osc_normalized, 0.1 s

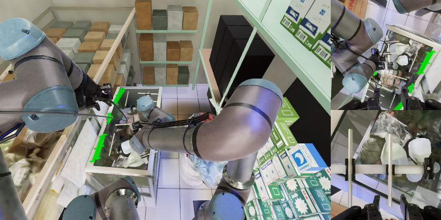R 404 47 52, 0 0 -100, 93 36 0, 36. L 279 172 483, 37 -13 -92, -24 94 -24, 36. Camera -110 -31 894, 66 -2 -75, -2 -100 1

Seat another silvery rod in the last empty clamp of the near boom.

[0.000, 0.000, 0.000, 0.000, 0.000, 0.000, 0.18, 0.000, 0.000, 0.000, 0.000, 0.000, 0.000, 0.17]
